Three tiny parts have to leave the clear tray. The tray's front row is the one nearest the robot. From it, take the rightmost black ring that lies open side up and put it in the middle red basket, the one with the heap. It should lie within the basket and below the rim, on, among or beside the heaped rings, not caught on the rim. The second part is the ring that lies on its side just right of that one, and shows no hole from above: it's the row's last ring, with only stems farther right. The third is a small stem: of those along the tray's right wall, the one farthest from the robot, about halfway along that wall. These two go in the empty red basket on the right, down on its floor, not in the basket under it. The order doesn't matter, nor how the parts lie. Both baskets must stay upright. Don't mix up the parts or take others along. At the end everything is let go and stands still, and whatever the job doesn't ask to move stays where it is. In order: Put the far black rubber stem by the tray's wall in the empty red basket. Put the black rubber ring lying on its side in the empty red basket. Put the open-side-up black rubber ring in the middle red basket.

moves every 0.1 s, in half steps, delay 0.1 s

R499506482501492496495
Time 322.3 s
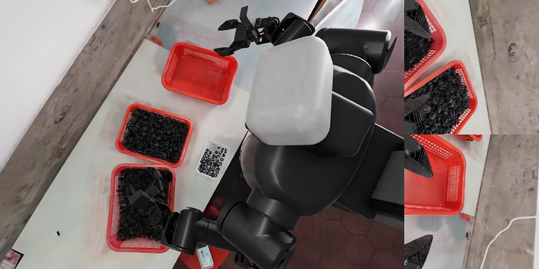C583 R511721379419555519522499597092e622677304 L431724234443558559573501569093e550677178

R500510464500486490495
R499518436501476483486e542474550
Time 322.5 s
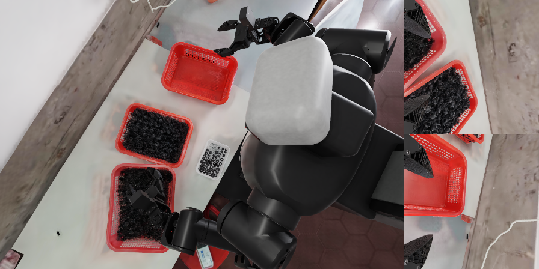C583 R511721377419557517519498598091e623676306 L431724234443558559573501569093e550677178

R497522419500468480488e544468567
R501528404500462477481
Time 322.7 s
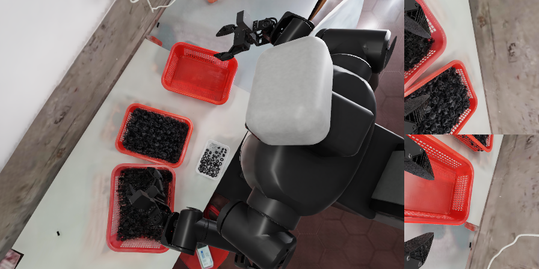C583 R511723370422562510510497599084e627674311 L431724234443558559573501569093e550677178

R499528400500460474486
R499526400500460474480
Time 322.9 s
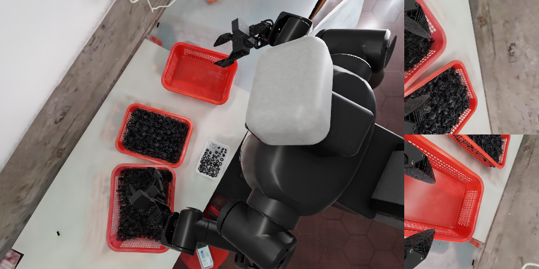C583 R512726361427569500496497600074e629671318 L431724234443558559573501569093e550677178

R493522404501460476486
R495524402503460477481
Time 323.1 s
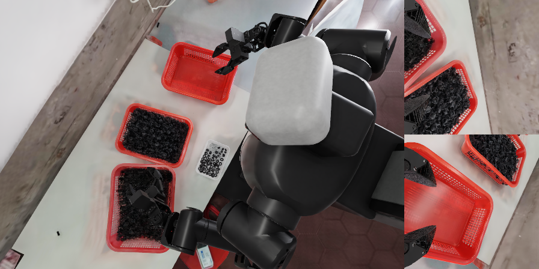C583 R512729351435575490482498598063e629670325 L431724234443558559573501569093e550677178

R493522401502460478486
R496524398500460477482
